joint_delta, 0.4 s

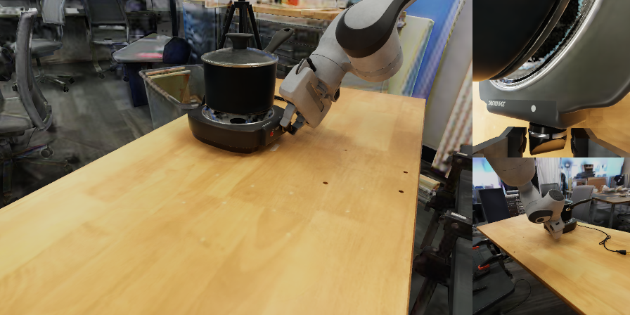R joints -69 63 52 -126 -21 163 37, 550 -18 48, 21 60 -77, -1 -79 -62, 36. Camera 267 598 323, 50 -72 -47, -82 -57 1

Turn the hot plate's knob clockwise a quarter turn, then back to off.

R499500501500500500501487
